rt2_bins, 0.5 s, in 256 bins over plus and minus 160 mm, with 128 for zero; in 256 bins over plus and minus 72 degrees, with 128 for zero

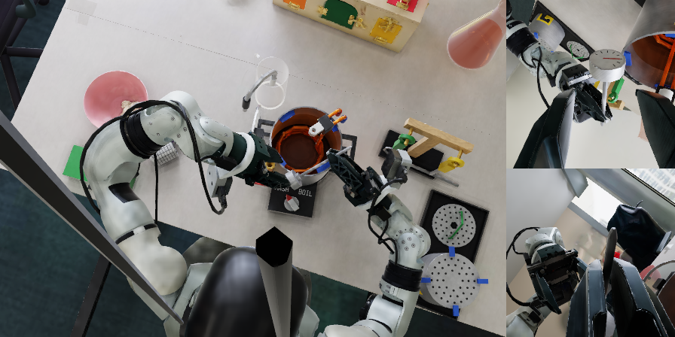R 291 -36 211, 28 87 40, 58 18 -79, 5. L 234 35 216, 12 -70 -70, 72 55 -43, 45. Camera 87 24 936, 18 7 -98, 38 -92 0

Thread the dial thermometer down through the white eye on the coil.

0 128 128 128 128 128 128 255 128 128 127 128 128 128 111
